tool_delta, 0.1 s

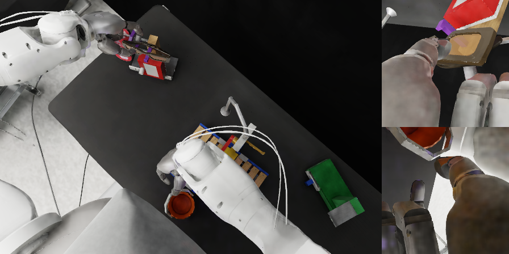R -59 876 6, 2 81 -58, 47 -52 -71, 25, tips -41 -82 195, -38 -112 194, -19 -80 96, 0 -82 92, 20 -87 81. L -164 768 411, 46 88 -14, 27 2 96, 24, tips -42 84 195, -40 116 196, -17 78 100, 1 80 93, 21 83 84. Camera 998, 0 98 21, 100 0 0

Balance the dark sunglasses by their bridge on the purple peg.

R500500500500500500503t500500500 L500502499500499500487t500500500r500500500
